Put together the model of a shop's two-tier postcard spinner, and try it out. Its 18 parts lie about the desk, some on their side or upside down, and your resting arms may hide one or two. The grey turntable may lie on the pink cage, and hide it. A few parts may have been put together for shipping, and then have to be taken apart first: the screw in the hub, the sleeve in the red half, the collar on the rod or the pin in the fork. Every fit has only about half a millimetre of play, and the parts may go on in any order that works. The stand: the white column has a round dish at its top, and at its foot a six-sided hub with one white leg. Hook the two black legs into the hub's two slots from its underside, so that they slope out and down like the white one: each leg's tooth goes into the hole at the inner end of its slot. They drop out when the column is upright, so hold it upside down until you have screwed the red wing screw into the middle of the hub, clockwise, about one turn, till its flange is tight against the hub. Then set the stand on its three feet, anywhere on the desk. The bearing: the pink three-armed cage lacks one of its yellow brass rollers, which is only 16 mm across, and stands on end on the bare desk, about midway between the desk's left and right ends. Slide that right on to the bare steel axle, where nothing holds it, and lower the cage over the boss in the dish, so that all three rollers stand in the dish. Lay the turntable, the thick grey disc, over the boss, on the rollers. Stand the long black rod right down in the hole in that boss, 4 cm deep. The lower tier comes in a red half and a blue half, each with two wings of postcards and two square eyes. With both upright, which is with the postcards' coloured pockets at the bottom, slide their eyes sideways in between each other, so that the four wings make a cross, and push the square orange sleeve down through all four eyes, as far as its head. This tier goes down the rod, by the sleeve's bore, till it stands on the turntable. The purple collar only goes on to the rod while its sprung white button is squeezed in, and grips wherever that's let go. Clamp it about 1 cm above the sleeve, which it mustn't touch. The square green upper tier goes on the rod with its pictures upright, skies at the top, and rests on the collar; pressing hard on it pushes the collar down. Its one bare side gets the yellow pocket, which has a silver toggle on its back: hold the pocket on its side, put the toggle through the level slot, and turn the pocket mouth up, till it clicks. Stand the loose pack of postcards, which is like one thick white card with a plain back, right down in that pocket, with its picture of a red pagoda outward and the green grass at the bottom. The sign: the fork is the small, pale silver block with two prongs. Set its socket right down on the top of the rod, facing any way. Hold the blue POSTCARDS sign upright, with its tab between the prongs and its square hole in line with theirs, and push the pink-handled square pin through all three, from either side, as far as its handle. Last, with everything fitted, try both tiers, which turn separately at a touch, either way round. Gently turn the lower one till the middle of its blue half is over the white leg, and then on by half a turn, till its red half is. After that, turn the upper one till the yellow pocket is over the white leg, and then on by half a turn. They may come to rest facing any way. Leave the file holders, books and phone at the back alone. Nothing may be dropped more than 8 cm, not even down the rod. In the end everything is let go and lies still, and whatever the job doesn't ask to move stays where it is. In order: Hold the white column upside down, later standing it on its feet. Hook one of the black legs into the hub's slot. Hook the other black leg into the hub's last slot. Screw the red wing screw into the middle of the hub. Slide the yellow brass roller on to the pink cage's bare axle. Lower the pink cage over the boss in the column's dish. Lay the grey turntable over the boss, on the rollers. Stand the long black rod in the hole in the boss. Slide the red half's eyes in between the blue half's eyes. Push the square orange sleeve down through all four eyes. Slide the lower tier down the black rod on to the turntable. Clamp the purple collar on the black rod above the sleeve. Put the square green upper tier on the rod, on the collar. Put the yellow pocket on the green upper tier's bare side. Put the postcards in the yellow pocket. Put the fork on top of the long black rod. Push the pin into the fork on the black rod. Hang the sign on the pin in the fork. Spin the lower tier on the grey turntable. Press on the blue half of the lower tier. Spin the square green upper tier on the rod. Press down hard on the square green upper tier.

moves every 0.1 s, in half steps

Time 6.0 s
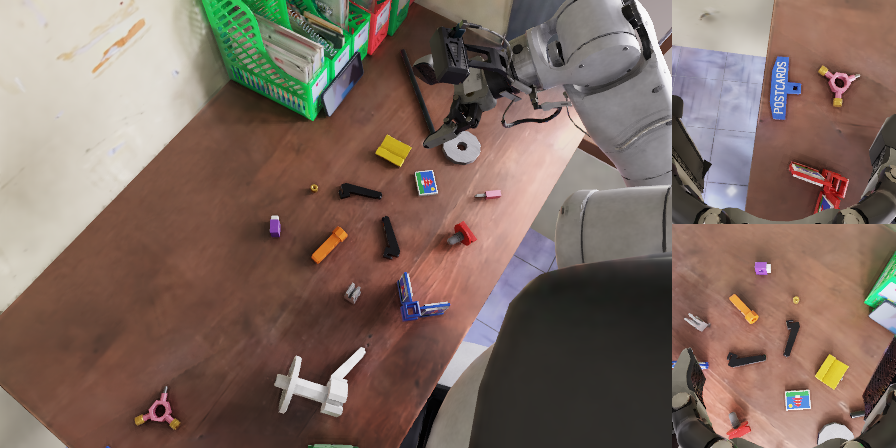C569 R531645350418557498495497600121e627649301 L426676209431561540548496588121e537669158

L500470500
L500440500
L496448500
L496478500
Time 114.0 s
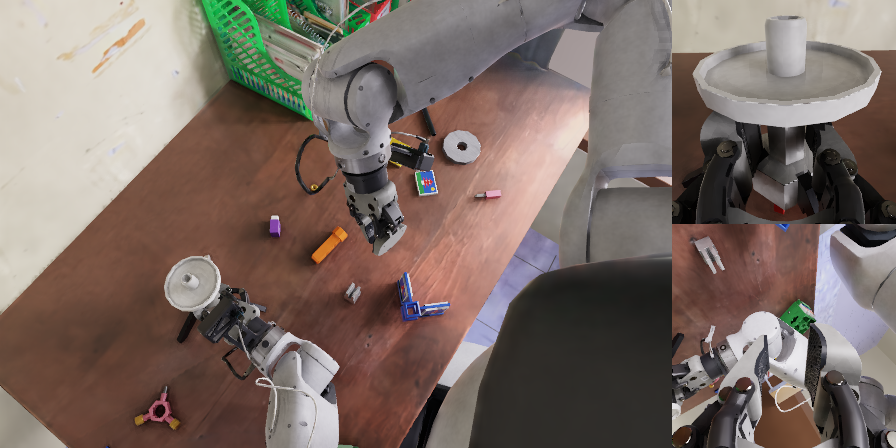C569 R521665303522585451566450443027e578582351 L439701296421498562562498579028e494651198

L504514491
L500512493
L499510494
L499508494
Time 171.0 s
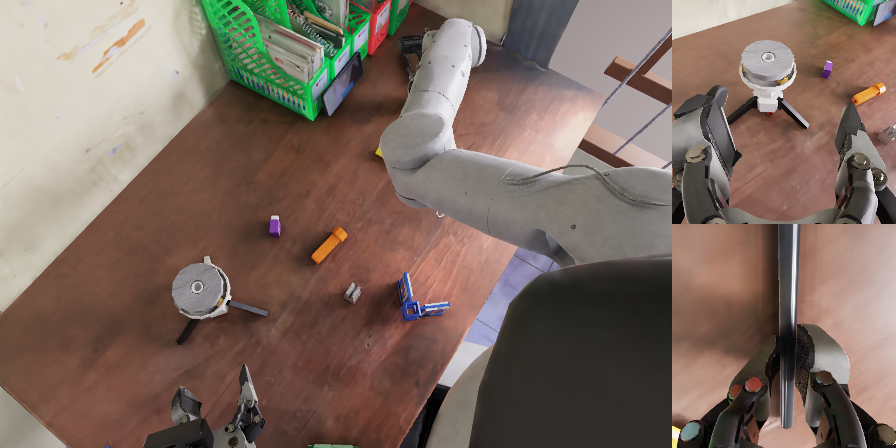C569 R554725414494597525598500522011e533640326 L460665256474525593595489530073e473606130

R500502500500500500490
R500454500
R499406498
R497422507
R494468506
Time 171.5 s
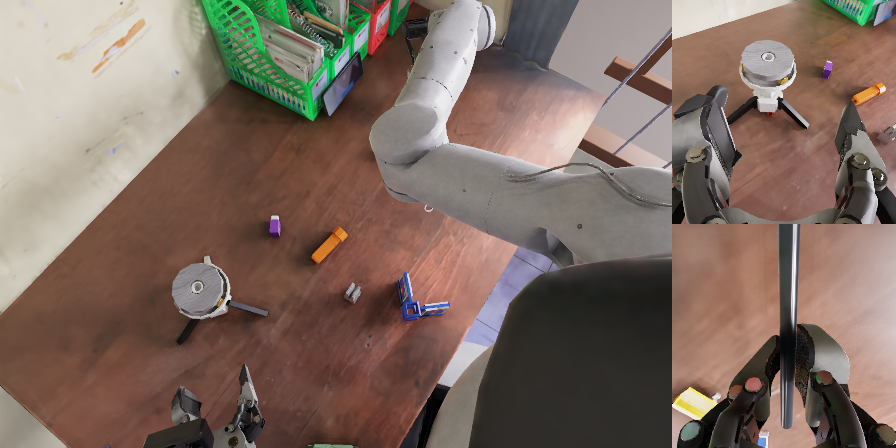C569 R554714414495596526598500522011e529635326 L460665256474525593595489530073e473606130

R496498498
R497498499
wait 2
R498462501
R500428500
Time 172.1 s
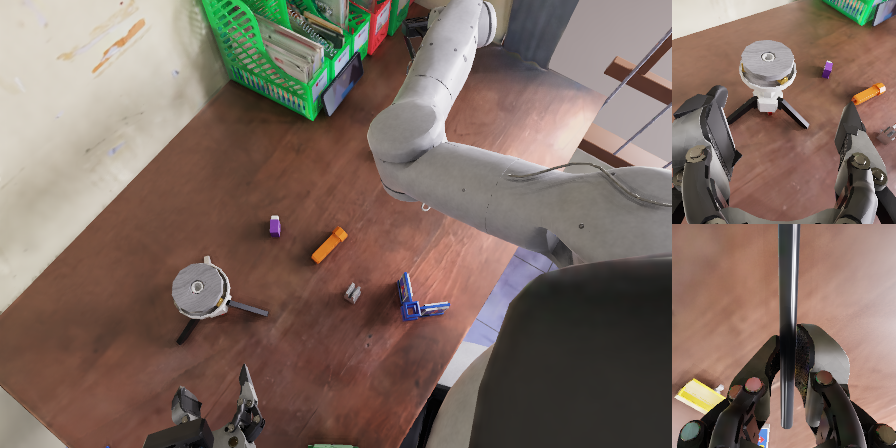C569 R554709413495597525597500522011e528633326 L460665256474525593595489530073e473606130

R499408506
R496410505
R496444505
R498478504
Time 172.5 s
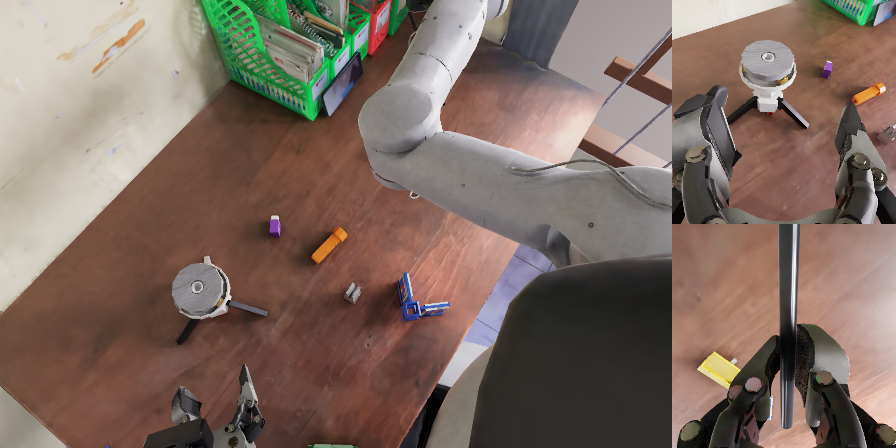C569 R554696414494597526598500522011e524626327 L460665256474525593595489530073e473606130

hold
hold
R499498503501502502490e500498500
R498490508504510507490e499488506
R500478519508520516490e500474512
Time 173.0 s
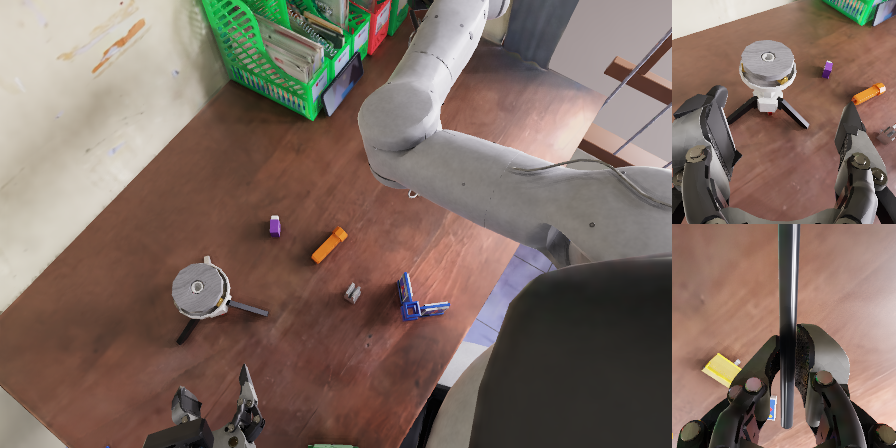C569 R553695415492596527598503518011e524624327 L460665256474525593595489530073e473606130

R501464528511530529490e504460521
R507454534511540538490e508446528
R513448537511550545490e513434532
R516446537511558552490e518424536
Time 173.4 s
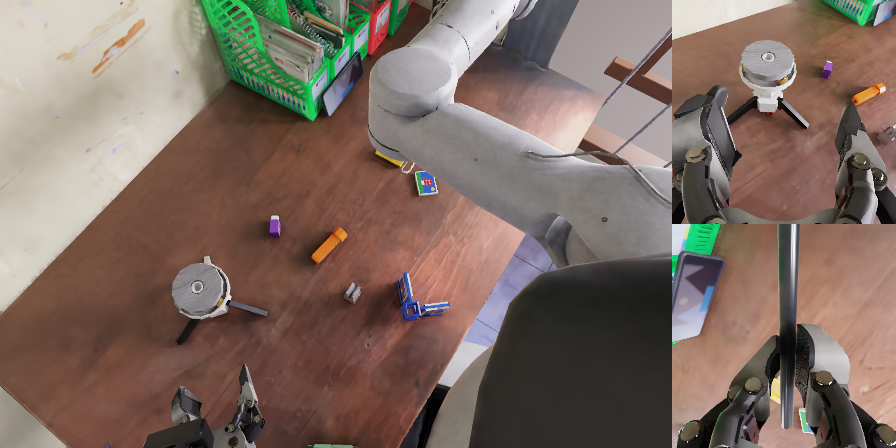C569 R555685422477589539595529489011e526613333 L460665256474525593595489530073e473606130

R520448532509564560490e525416536
R522454524505570565490e534410536
R524464516499574571490e545408536
R515474505493574580490e556408534
